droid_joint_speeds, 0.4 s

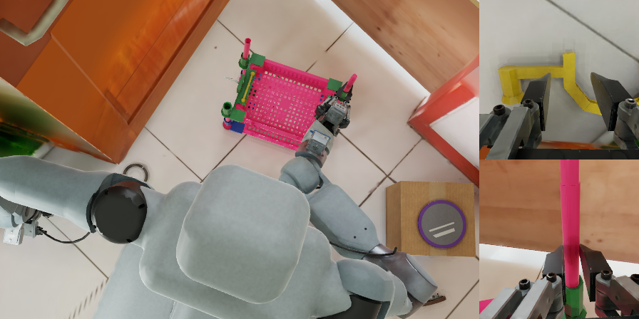R joints -51 62 -35 96 36 9 65, 511 -110 277, 96 -14 -25, -14 -99 0, 15. L joints 134 -5 -1 -88 82 16 -1, -76 557 79, 8 2 -100, -21 98 0, 37. Camera 1 -3 1792, 15 6 -99, 37 -93 0

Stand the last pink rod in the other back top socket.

[0.01, 0.00, 0.01, 0.01, 0.00, -0.02, 0.00, 1.00, 0.00, 0.00, 0.00, 0.00, 0.00, 0.00, 0.00, 0.63]
